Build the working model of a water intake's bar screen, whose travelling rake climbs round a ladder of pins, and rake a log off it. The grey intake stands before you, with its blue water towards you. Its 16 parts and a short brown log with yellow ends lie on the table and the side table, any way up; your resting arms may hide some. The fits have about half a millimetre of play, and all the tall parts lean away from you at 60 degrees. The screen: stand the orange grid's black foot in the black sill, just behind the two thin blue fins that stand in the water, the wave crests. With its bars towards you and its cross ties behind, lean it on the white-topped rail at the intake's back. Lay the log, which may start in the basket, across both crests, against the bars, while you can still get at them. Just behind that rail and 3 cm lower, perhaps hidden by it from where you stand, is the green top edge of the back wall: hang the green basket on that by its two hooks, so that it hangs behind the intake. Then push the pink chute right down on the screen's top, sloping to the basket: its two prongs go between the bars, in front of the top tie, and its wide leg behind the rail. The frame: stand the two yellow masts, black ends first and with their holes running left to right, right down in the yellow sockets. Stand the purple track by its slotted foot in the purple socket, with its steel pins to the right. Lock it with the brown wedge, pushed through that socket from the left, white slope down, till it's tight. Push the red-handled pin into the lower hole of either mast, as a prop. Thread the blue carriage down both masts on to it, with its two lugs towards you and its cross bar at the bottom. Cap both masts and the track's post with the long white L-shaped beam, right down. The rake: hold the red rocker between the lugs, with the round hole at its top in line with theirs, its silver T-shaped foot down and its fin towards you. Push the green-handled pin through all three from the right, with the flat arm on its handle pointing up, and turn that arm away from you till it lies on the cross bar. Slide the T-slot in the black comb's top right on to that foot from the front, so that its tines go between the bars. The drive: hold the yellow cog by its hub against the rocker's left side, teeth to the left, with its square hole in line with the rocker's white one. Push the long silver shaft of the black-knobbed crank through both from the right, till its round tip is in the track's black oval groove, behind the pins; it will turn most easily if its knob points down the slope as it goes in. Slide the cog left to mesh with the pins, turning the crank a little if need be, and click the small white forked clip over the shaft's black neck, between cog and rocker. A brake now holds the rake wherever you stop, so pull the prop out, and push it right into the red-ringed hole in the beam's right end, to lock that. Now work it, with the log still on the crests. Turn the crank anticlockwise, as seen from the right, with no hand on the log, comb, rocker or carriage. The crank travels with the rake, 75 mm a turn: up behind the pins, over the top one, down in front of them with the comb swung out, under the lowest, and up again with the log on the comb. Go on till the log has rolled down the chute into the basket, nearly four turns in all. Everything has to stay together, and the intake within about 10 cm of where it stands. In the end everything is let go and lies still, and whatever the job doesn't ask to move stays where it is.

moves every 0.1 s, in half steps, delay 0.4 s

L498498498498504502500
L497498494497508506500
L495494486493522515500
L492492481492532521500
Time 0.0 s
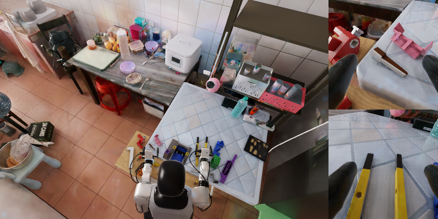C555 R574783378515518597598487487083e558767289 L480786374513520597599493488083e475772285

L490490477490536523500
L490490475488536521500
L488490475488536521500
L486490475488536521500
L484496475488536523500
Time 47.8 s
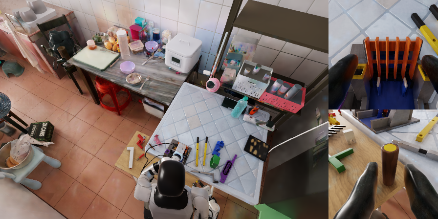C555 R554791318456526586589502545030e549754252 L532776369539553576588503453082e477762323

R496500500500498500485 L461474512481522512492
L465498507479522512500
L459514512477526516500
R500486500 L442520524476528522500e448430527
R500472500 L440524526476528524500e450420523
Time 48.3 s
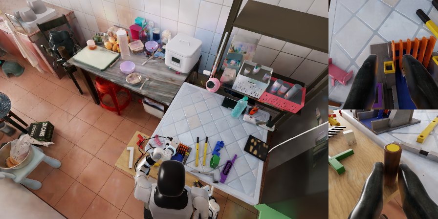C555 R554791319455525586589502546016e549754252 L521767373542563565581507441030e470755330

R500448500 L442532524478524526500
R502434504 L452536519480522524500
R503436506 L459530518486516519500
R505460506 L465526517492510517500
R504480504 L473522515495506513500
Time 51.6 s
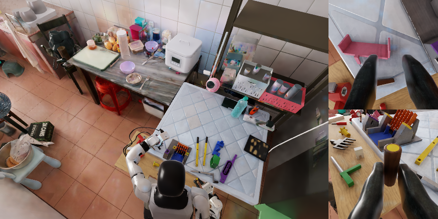C555 R552778320447525581583494556016e552749248 L497781381528592526554507416030e460732338

R466504503506458475490
R466504503506458475490
R466506503506458475490
R466506501506458475490
R468506501506458475490
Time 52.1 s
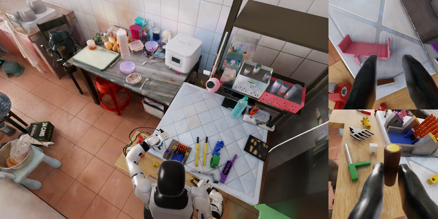C555 R545779321430533563560478577016e559752252 L497781381528592526554507416030e460732338

R468506501506458475490
R470506501504458476490
R470506501504458476490
R472508503506460475490e543498546
R474508504508462475490e543494548
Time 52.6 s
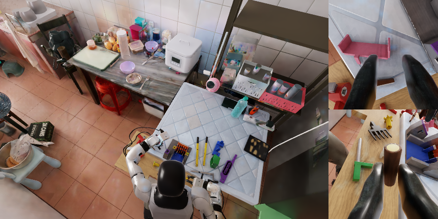C555 R538779321420543542527465589016e566754259 L497781381528592526554507416030e460732338

R478510506514464477490
R481508508518466476490
R487510507520464476490
R491510507522464474490e526492546
R493512509522464474490e526488546
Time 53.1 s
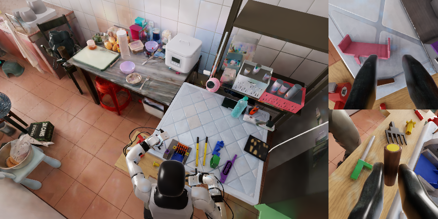C555 R532779322420556519492458590016e574754268 L497781381528592526554507416030e460732338

R493512509522466474490
R489510511524466476490
R491510511524466474490
R493510511524466474490
R495510511523466472490e515484551
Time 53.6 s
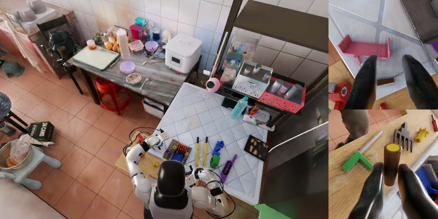C555 R529781324427568508461449577016e579753278 L497781381528592526554507416030e460732338

R495510513523466472490e515480553
R493510513524466474490
R489508515524466478490
R493506515526464477490
R494504517528464477490
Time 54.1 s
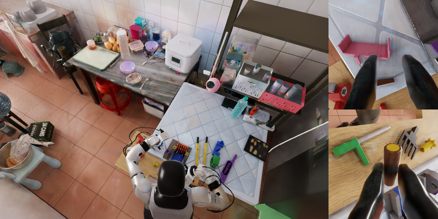C555 R527782325439579503434447553016e580753288 L497781381528592526554507416030e460732338

R496504518528466479490e502480546
R496502520530466479490e504476546
R494500521530466479490
R490500519530466481490
R492500521530466481490
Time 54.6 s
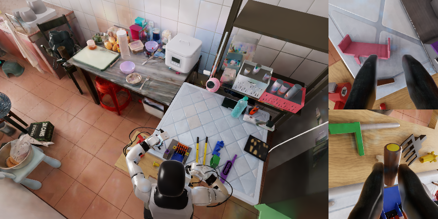C555 R525783327450587502416451524016e580751297 L497781381528592526554507416030e460732338

R494498523530466479490
R494498525530466479490e492476545
R496498526532466479490e494472545
R496498524530466479490
R496496526530466479490
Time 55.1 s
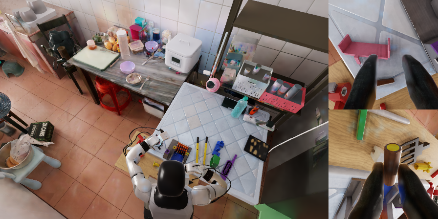C555 R523783330460591508408461491016e579749306 L497781381528592526554507416030e460732338

R499494532530466479490
R506494538532468477490
R506492540532470477490
R504490540532470477490e487466537
R504490540532470475490e485462538
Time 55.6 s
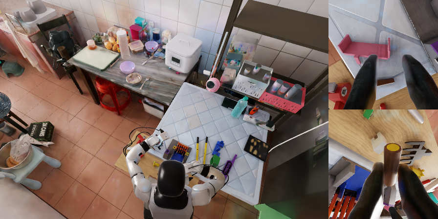C555 R521783333469594517411478459016e577745314 L497781381528592526554507416030e460732338

R504492540532470475490
R504492538532468477490
R508488547534470477490
R511484557536474475490
R519480571537480470490
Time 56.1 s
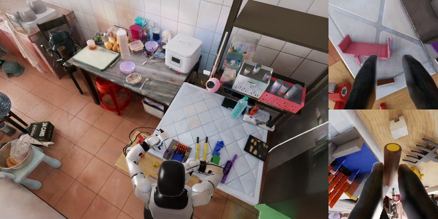C555 R522782338478593529423502436016e574740321 L497781381528592526554507416030e460732338

R526478580539486468490e484462526
R530476586541490468490e486462523
R530476582539492470490
R522480564530494479490
R518478559526494481490
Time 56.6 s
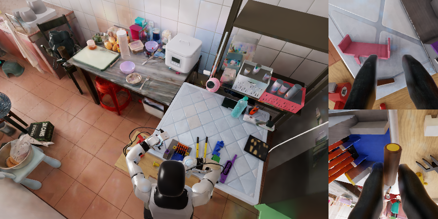C555 R524781346487589543442529424016e571737325 L497781381528592526554507416030e460732338

R515478557527496483490
R513476557527496485490
R511478551525498488490
R508476547523498490490
R508480541519498490490
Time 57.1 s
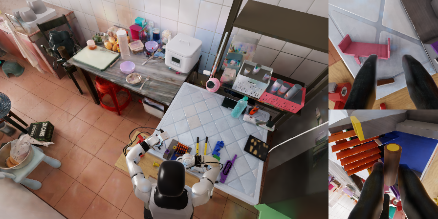C555 R529779357499581558455551427016e569733328 L497781381528592526554507416030e460732338

R506484540519498492490
R506486538519498492490
R506488538520500494490
R503486534516500495490
R501484530514500497490
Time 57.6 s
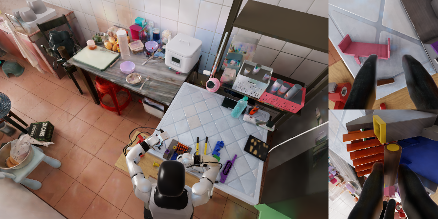C555 R531779362503576565462561430016e568733328 L497781381528592526554507416030e460732338

R500480526512500499490
R500478524512502499490
R500478524512502499490
R500478522512502499490
R500484518508502501490
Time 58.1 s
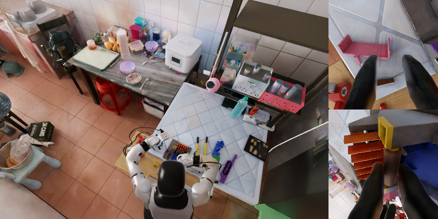C555 R532781364504573568465565432016e567734328 L497781381528592526554507416030e460732338

R499488512506500501490
R499492508
R498494504
R498496502
hold
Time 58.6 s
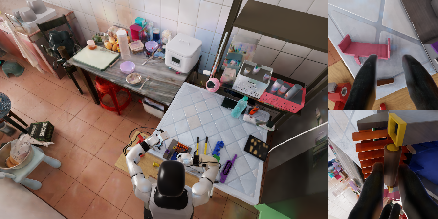C555 R532779366505571570465567435016e567733329 L497781381528592526554507416030e460732338

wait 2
R498510498500502500490
R496518498
R498522498502504498490
R502516498
R502516498
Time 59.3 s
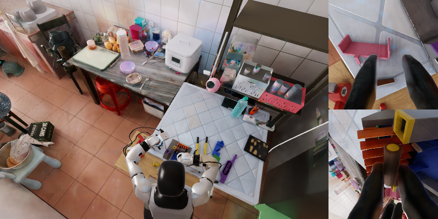C555 R532778367505570571465568436016e567733329 L497781381528592526554507416030e460732338

R502518498
R502520498
R500518496
R499518494
R499514494
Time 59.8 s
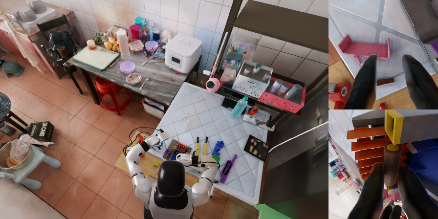C555 R531781367506569572464569437016e566735329 L497781381528592526554507416030e460732338

R502510496
R502506498
R502506496
R502506496
R502506496
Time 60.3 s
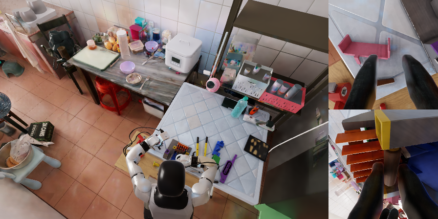C555 R531783367506569572464569437016e566737328 L497781381528592526554507416030e460732338

R502506498
R500504498
hold
hold
hold
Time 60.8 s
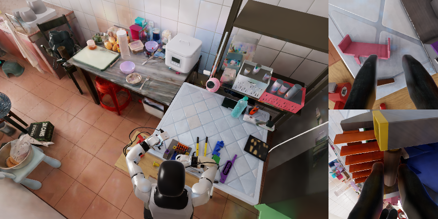C555 R531784366506569572464569437016e566737328 L497781381528592526554507416030e460732338

hold
R500502498500500502514
R500502498500500502509
R500500500500500500506
R500496504
R500496502
